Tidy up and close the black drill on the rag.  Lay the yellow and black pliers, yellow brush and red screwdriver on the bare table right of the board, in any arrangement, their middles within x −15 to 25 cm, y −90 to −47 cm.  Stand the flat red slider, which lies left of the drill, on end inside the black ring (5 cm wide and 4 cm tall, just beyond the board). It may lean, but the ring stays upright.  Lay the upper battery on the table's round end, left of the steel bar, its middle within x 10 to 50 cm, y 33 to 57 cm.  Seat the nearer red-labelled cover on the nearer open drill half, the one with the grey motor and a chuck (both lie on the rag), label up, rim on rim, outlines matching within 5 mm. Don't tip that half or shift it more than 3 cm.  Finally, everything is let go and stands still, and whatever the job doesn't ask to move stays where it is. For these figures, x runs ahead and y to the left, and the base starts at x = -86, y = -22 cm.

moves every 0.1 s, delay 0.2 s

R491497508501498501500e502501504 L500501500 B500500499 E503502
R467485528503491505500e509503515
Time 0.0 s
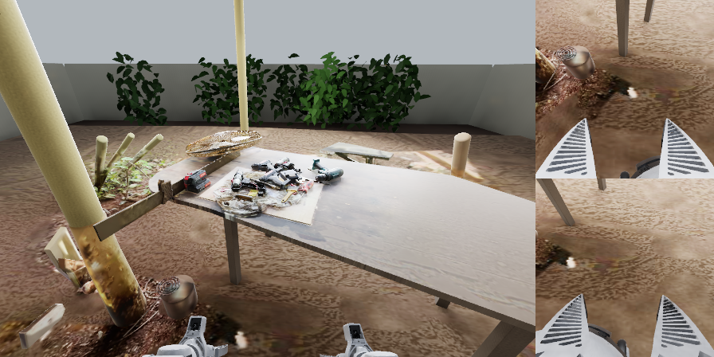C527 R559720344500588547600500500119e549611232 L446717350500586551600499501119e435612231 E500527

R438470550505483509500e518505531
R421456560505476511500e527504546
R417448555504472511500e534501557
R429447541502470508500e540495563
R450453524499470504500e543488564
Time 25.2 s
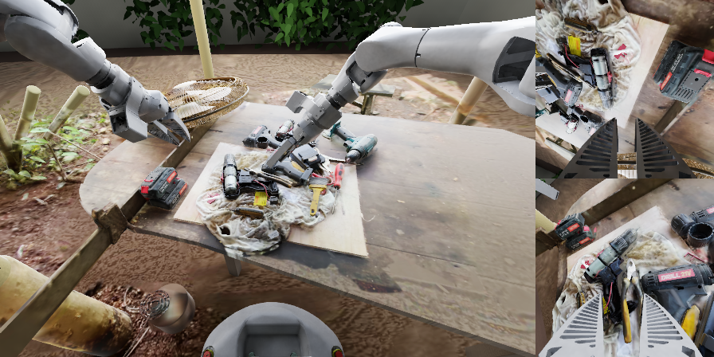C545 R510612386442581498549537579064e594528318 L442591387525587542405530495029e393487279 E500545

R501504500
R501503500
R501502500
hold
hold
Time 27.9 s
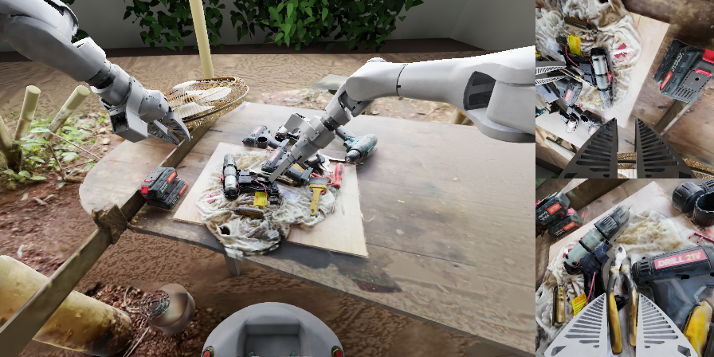C545 R510629386443582497549537579049e591537318 L442591387525587542405530494029e393487279 E500545

R500501500500500500490
R500495500500500500490
R500489500
R500484500
R499480501
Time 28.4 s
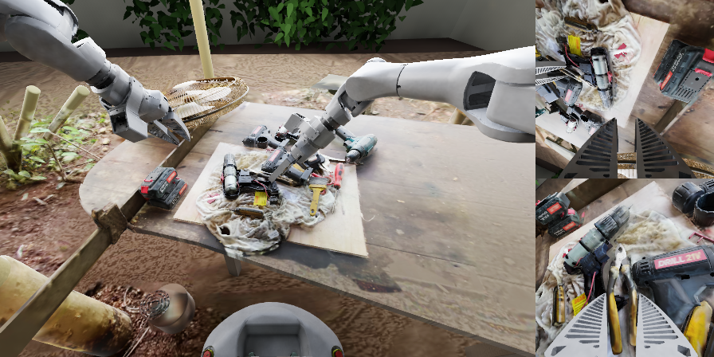C545 R511629386443582497549537579049e591536318 L442591387525587542405530494029e393487279 E500545

R498479501
R497479501
R496480502
R496480501
R496478500
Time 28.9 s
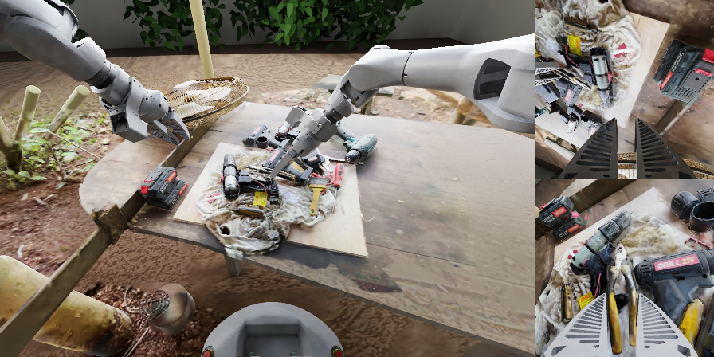C545 R512623386444583497550536579049e592532318 L442591387525587542405530494029e393487279 E500545

R496477500
R496477500
R495478500
R495478499
R495479499
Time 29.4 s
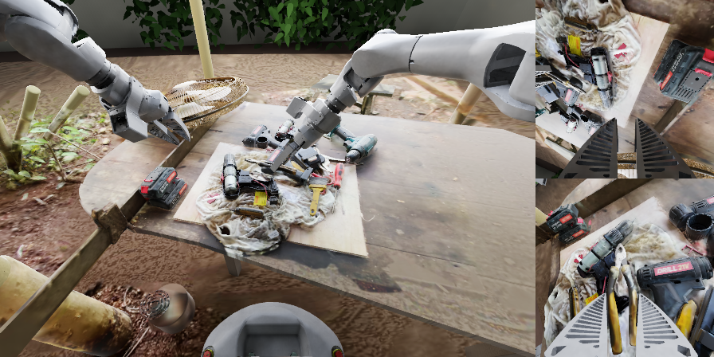C545 R512615386444583497550536579049e593529318 L442591387525587542405530494029e393487279 E500545

R496485499
R496490500
R496493499
R496493499
R496494499
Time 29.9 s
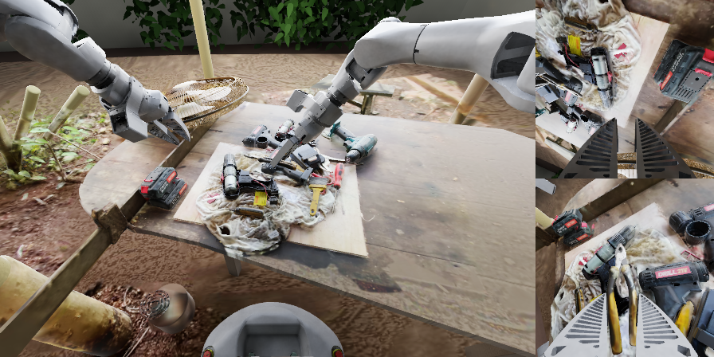C545 R512612386444583497549536579049e593527319 L442591387525587542405530494029e393487279 E500545

R496494500
R497495500
R498497500
R499498500
hold
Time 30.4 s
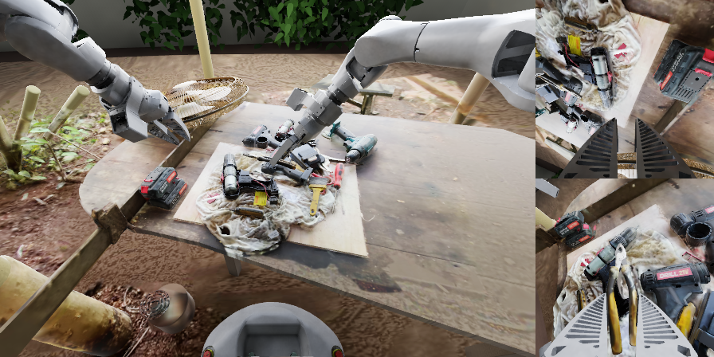C545 R511611386444582497549536579049e594526318 L442591387525587542405530494029e393487279 E500545

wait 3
R512501508501502499490e503498499
R546501528505507496490e515494494
R595500553510514492490e532488485
R642496569515521489490e546483475
R599493546511515493490e532488481
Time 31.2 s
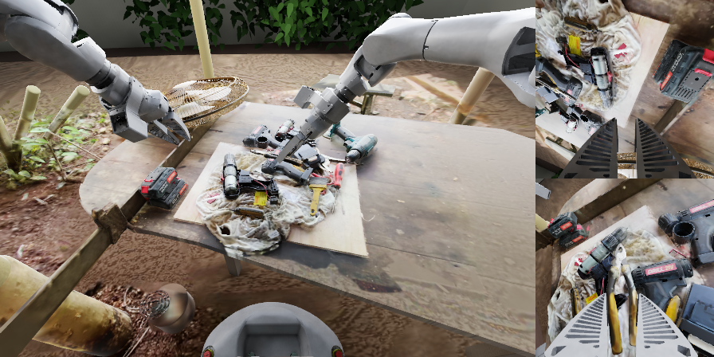C545 R527611395447585506557530576049e599524315 L442591387525587542405530494029e393487279 E500545

R616487539512517492490e535488475
R663487535514523489490e545487461
R627488525510518492490e533491470
R626484510510518494490e530495466
R654491493511521492490e536498453
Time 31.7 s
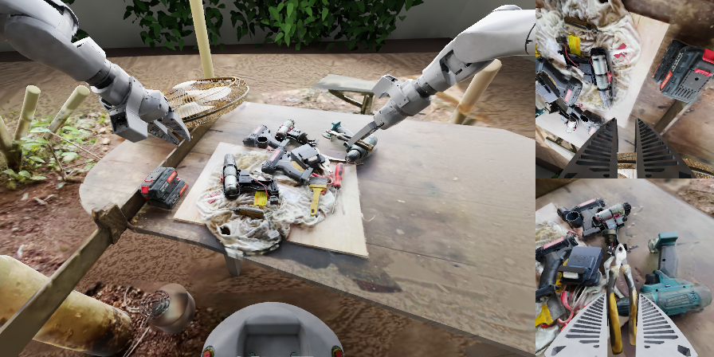C545 R595608413470588538583505555049e618519301 L442591387526587542405530495029e393487280 E500545

R618494491508517494490e526500464
R597494483508515496490e521503466
R603503471507516495490e521506461
R602509464506517496490e518509461
R560503478504510498490e510507476
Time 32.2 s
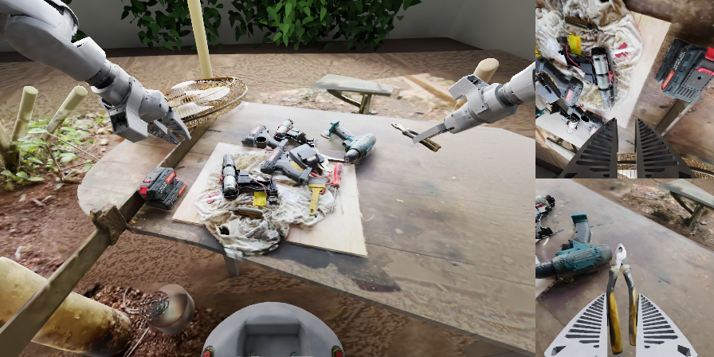C545 R651608405491584554595491529049e629518285 L441591387525587542405530494029e393487279 E500545

R525500492502504499490e504503491
R508499499
R503499500
R502500500
R502501500
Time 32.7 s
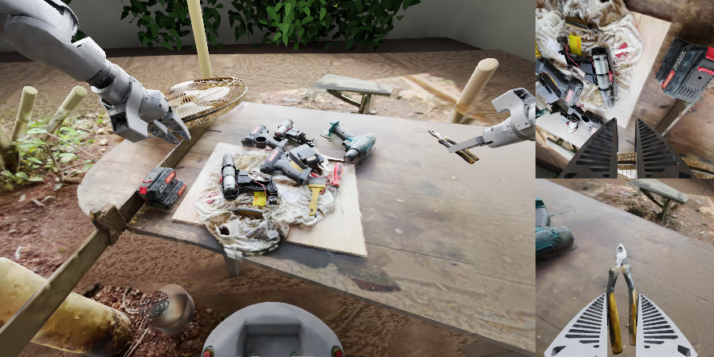C545 R666608400497582557597489520049e633521277 L442591387525587542405530495029e393487279 E500545

R502501500
R502501499
R502501499
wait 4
R500507500
R500513500
R500517499
R498516500
R498515501
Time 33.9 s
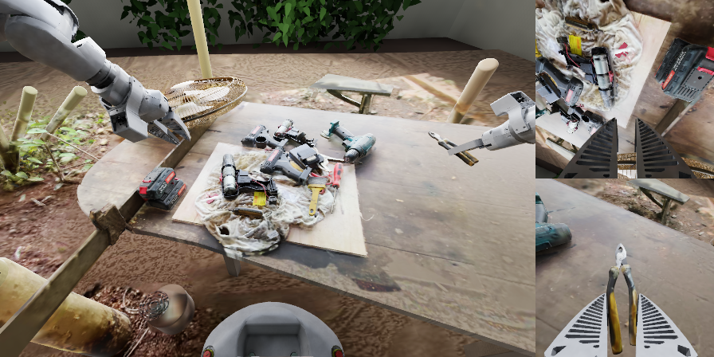C545 R667612399498582557597488520049e633522277 L442591387525587542405530495029e393487279 E500545

R498515501
R498515501
R498515501
R499515501
R499516501
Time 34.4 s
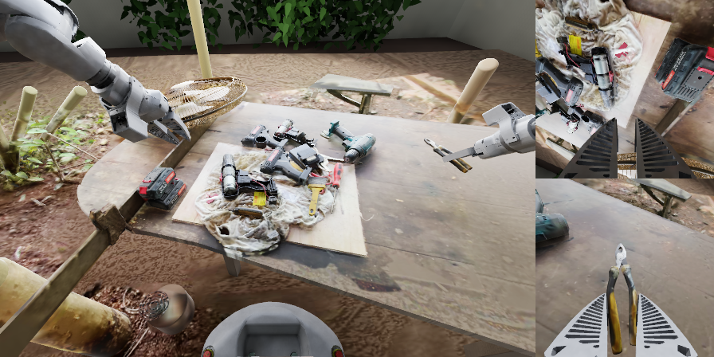C545 R666620399498582557597488520049e633525278 L442591387525587542405530495029e393487279 E500545

R498516501
R498516501
R499516501
R499516500e498502505
R499516500e498502504
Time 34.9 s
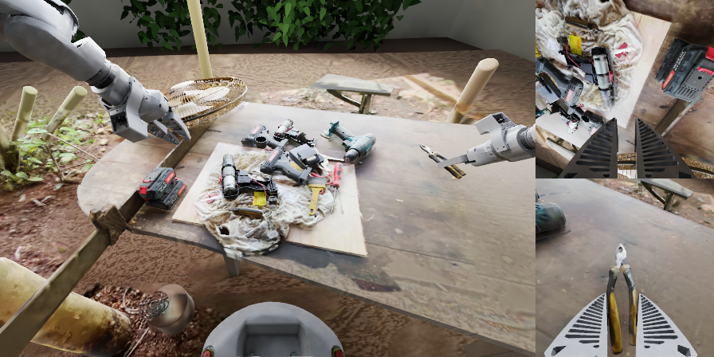C545 R666626400498582557597488520049e632527280 L442591387525587542405530495029e393487279 E500545

R498513503
R498510503
R499509500
R499504501500500500514
R499501501501500500511
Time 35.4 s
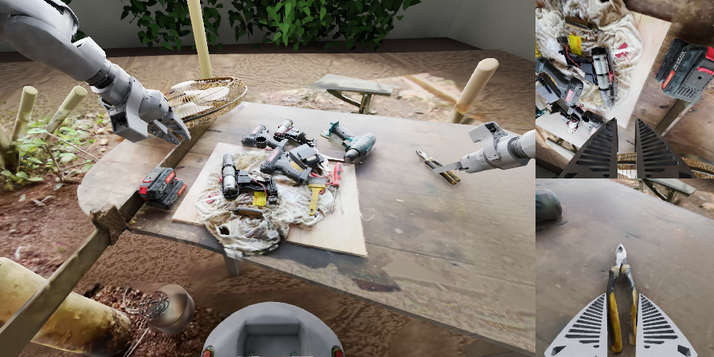C545 R666633399498582557597488520049e631529281 L442591387525587542405530495029e393487279 E500545

R499500501501500500508
hold
hold
hold
R499494500
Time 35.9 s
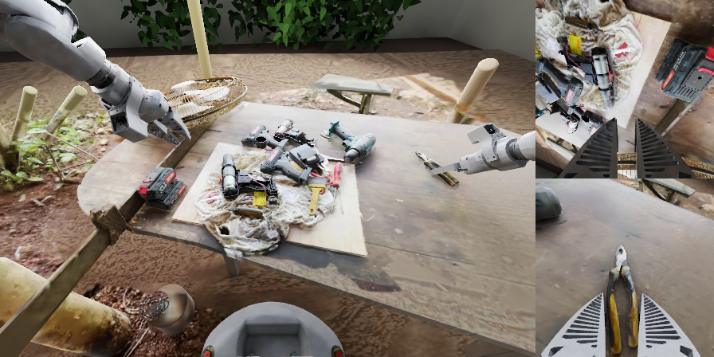C545 R666634400498582558597487521057e631529281 L442591387525587542405530495029e393487279 E500545

R499488500
R501484500
R502484499
R501485499
R500485499
R500485499
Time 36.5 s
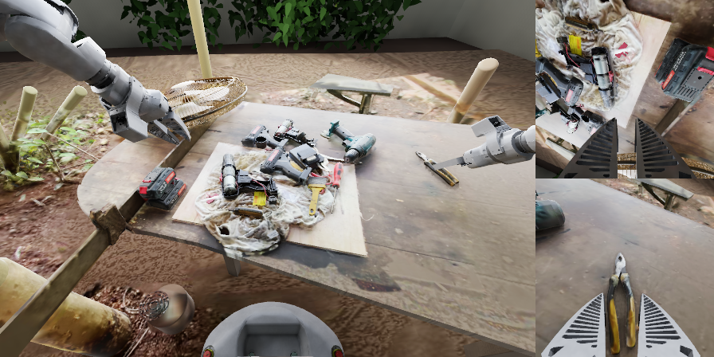C545 R666627401498581558597487520057e632527280 L442591387525587542405530495029e393487279 E500545

R500485499
R500490498
R500496498
R500501498
R500502498
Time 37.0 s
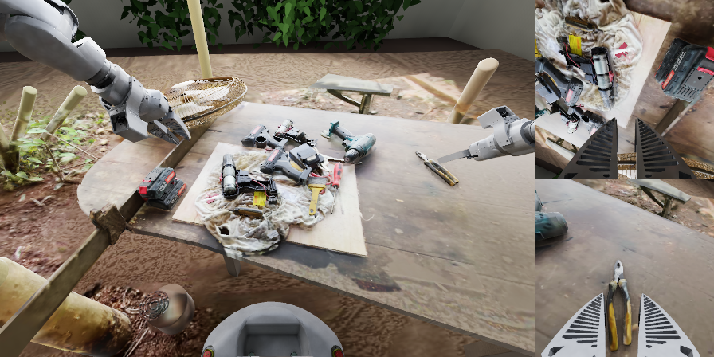C545 R666621401498581558597487520057e632524279 L442591387525587542405530495029e393487279 E500545

R500502497
R500502497
R500502498
hold
hold
L502502499500501501500e502498502
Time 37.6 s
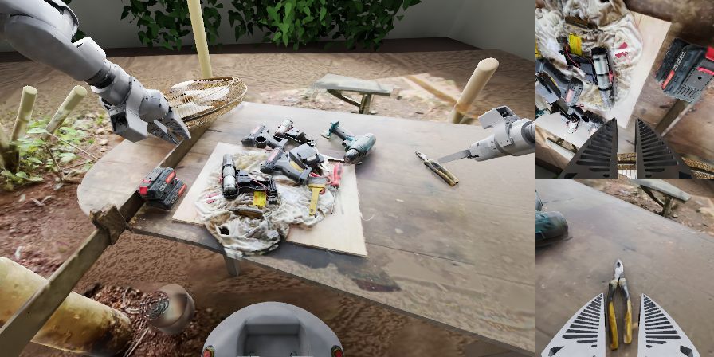C545 R666621400498581558597488520057e633524279 L442591387525587542405530495029e395486281 E500545

L508507497499505503500e509492510
L516514494497510506500e520485520
L521522489494515510500e531480530
L523532480492519512500e542479537
L523539473490521513500e551480539
L521539470489521515500e559483539
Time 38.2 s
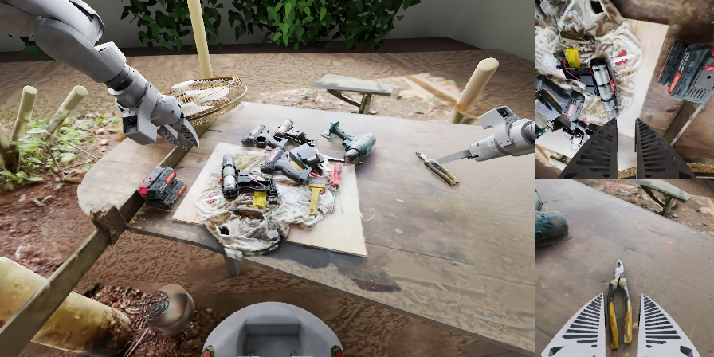C545 R666621400498581558597488520057e633524279 L450599383523592533403521511029e406480289 E500545

L517539467488521515500e564489537
L512537464487521515500e565495532
L507532465488519514500e562500526
L504527469489516512500e554503520
L501520476492512509500e542505513
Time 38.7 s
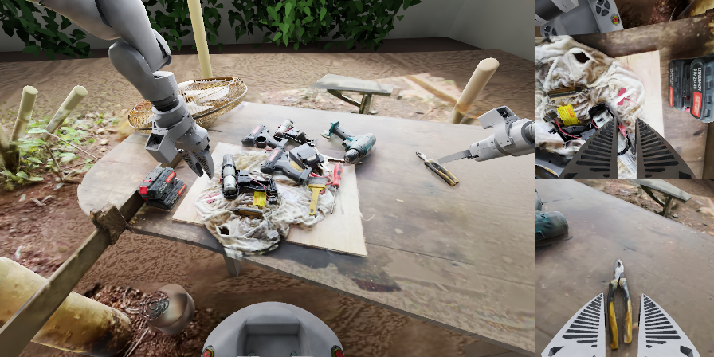C545 R666621400498581558597488520057e633524279 L459616368509599509409504541029e431474304 E500545

L499513484495507506500e526504508
L499506492497503503500e512503504
L499503496
L497502497
L498501497
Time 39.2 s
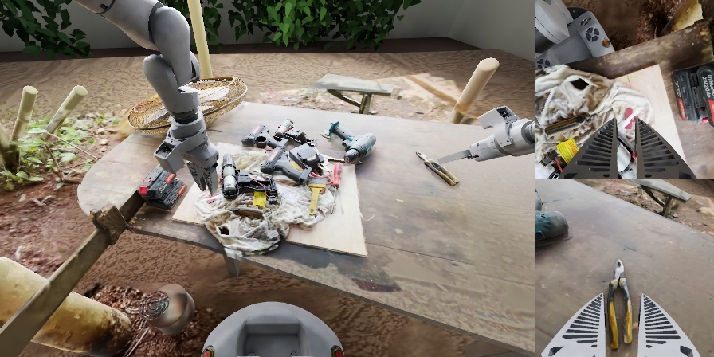C545 R666621400498581558597488520057e633524279 L459621362501600501414501550029e445475309 E500545

L498501497
L498501497
L499501498
hold
hold
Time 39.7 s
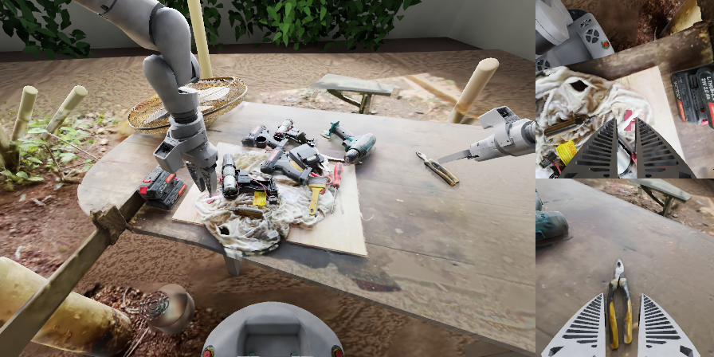C545 R666621400498581558597488520057e633524279 L459621361501600500414501551029e445476309 E500545

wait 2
L499506500500501500500
L498512500500502501500
L498515500
L499516502501502500500e490510505
L498516503e487511505
L498516500501501499500
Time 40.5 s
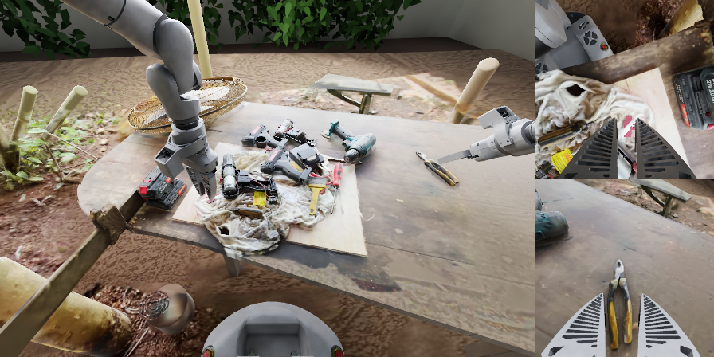C545 R666621400498581558597488520057e633524279 L458626361499600500415499553029e445478311 E500545

L498511500
L500508502
L500508503
L500508502
L500507503
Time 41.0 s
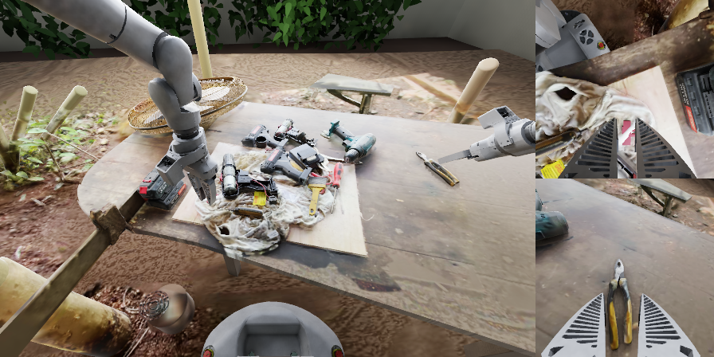C545 R666621400498581558597488520057e633524279 L457631360500600500416500554029e442482312 E500545

L500505503
L499504503e494505502
L499502503501500500495e494504501
L499501503500500500495
L499501503500500500494
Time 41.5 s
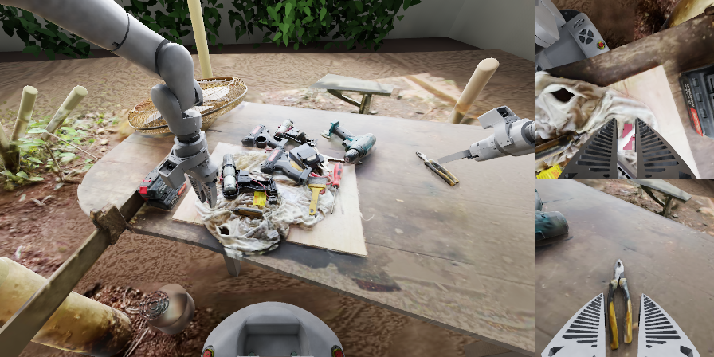C545 R666621400498581558597488520057e633524279 L457633360500600500416500555028e441483313 E500545

L499501503501500500494
L500501502501500500494
L500500502501500500494
L499500503501500500494
L499500503501500500494
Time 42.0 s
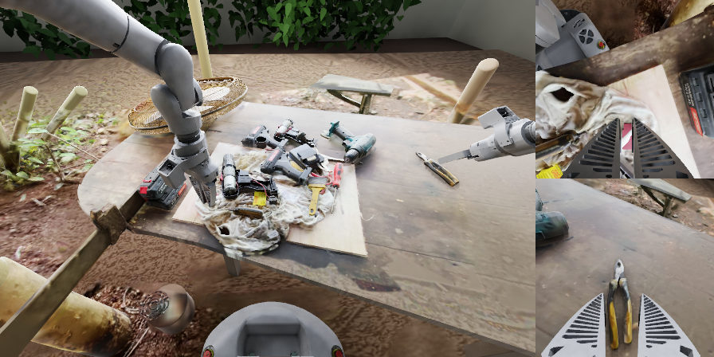C545 R666621400498581558597487520057e633524279 L457633361500600500416500555017e441484313 E500545

L499500503501500500495
L500500502501500500495
L500500502500500500495
L500500502500500500495
L499494501500500500507
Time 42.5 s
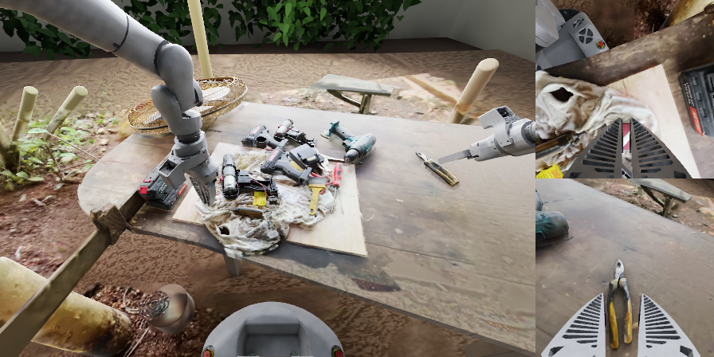C545 R666621400498581558597487520057e633524279 L457633361500600500416500555012e440483313 E500545

L500489499
L500484499
L500483499
L501483499
L501483499
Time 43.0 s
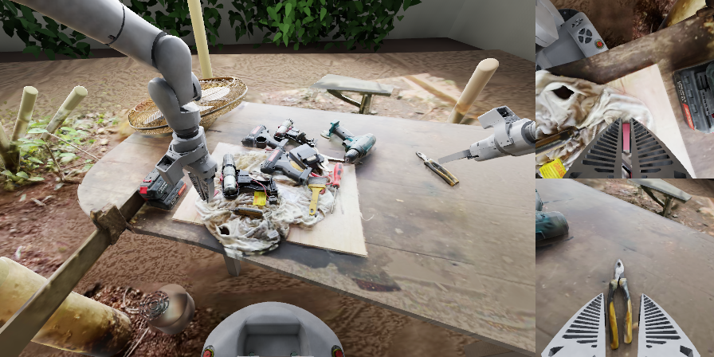C545 R666621400498581558597487520057e633524279 L456629362499600501417499555012e440481312 E500545

L502486499
L503486499
L503484498
L503483499
L502483499
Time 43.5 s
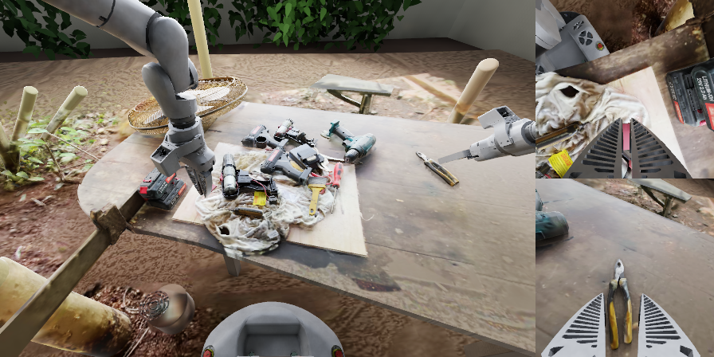C545 R666621400498581558597487520057e633524279 L456622362499600501417499555012e440477309 E500545

L502482499
L502482499
L503486500
L503492500
L502496499
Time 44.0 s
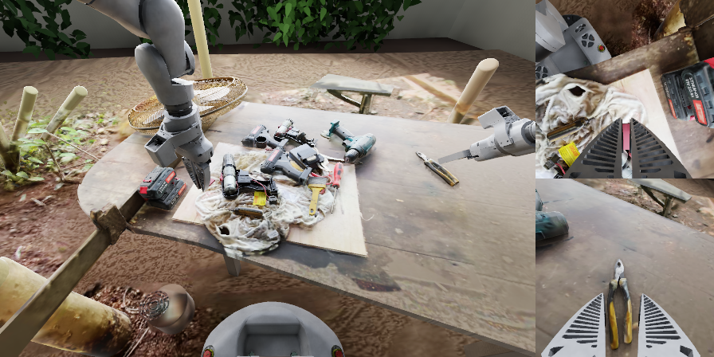C545 R666621400498581558597487520057e633524279 L456615362499600501417499555012e440474307 E500545

L502497499
L502498498
L502498498
L502498499
L502499499
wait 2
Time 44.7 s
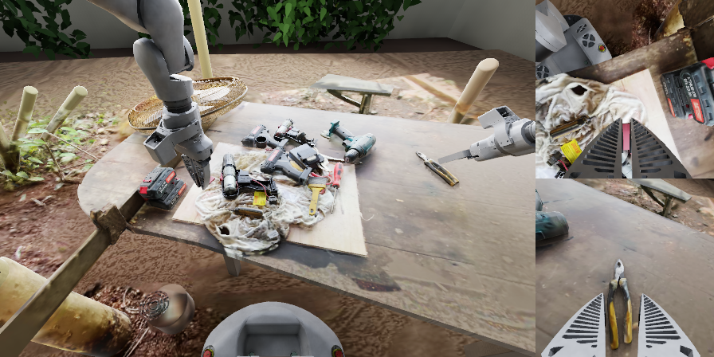C545 R666621400498581558597487520057e633524279 L457614361500600501416499555012e440473306 E500545

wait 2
L505501501500498499500e500500500
L517503505501495495500e497503501
L531506512503491489500e492506503
L545507520504486484500e486510504
L551505528505481481500e483513505
L549501536505476480500e481516505
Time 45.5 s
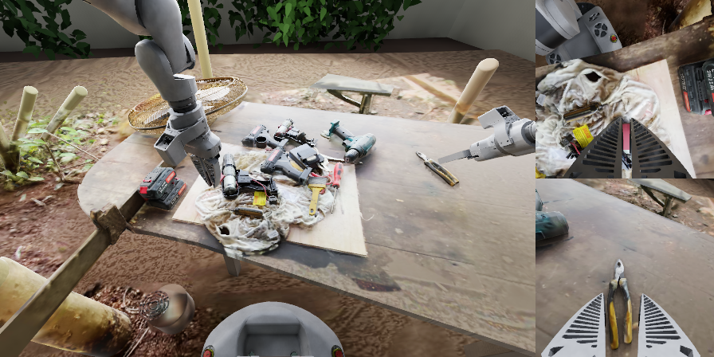C545 R666621400498581558597487520057e633524279 L469615365514599504411511544012e437475307 E500545

L541497545504472480500e479517505
L529495549503469481500e478519505
L512496552501465483500e478519503
L496499549498464485500e479519502
L483504542496466487500e480519502
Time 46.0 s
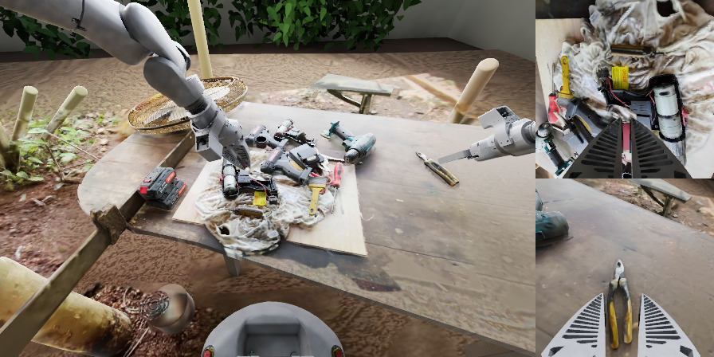C545 R666621400498581558597487520057e633524279 L489612384539589521408539505012e429481309 E500545

L475508535495469490500e482517501
L472510526495473493500e485514500
L475511516495480495500e489511500
L483510508496488497500e493508500
L491507503498495500500e497505501
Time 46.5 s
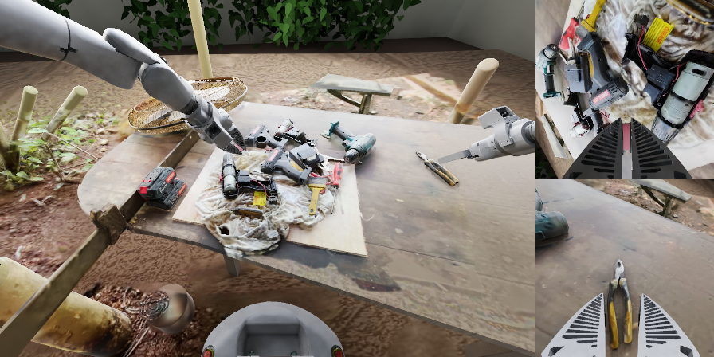C545 R666621400498581558597487520057e633524279 L481612402541583538430555454012e420488309 E500545

L494505501
L496504500
L496505499
L497505499
L498503499
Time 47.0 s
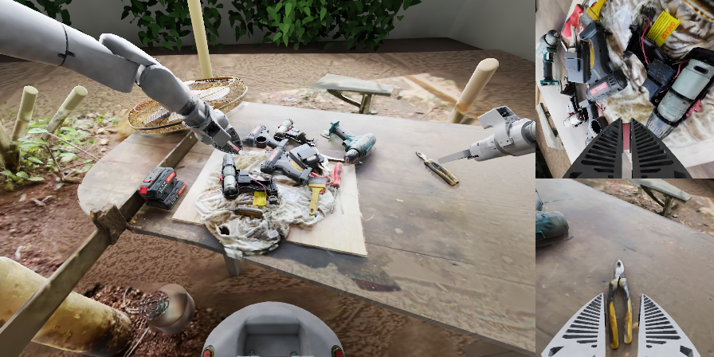C545 R666621400498581558597487520057e633524279 L479613403540583538433555451012e419490309 E500545

L498502500
hold
hold
L502500501500499499500e500502501
L508500505499496496500e501505503
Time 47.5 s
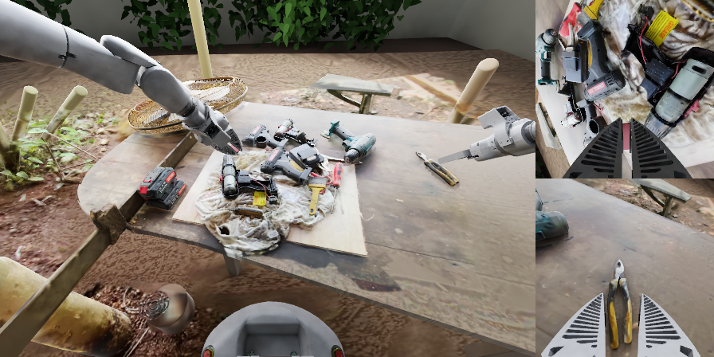C545 R666621400498581558597487520057e633524279 L479614403539584538432554450012e419491309 E500545

L517498511497493491500e502510506
L525498516495489487500e504516510
L530499520493486484500e505520512
L533500522492484481500e506524513
L532500525490482479500e507528513
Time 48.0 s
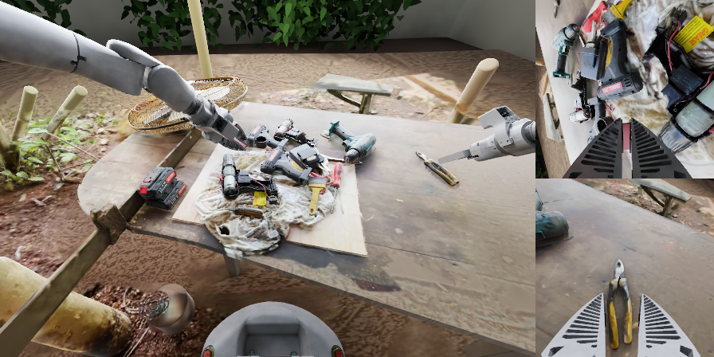C545 R666621400498581558597487520057e633524279 L489611409548578540451561438012e420496312 E500545

L531500529489480477500e507532513
L527501530487478475500e507534512
L521505530485477474500e506536510
L514505531485477474500e506537509
L506509529484477474500e505537506
